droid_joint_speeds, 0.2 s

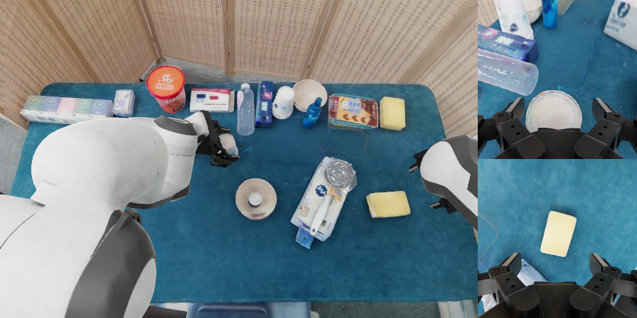R joints -17 1 -1 -133 0 134 1, 486 -405 192, 0 0 -100, -90 -45 1, 85. L joints -14 29 8 -122 -94 137 93, 590 80 61, 31 -68 -66, -90 -43 3, 85. Camera 243 21 854, 36 4 -93, 13 -99 1

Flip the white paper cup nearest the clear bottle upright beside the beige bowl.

[0.00, 0.00, 0.00, 0.00, 0.00, 0.00, 0.00, 0.00, 0.00, 0.02, 0.00, 0.02, -0.02, -0.02, 0.02, 0.20]
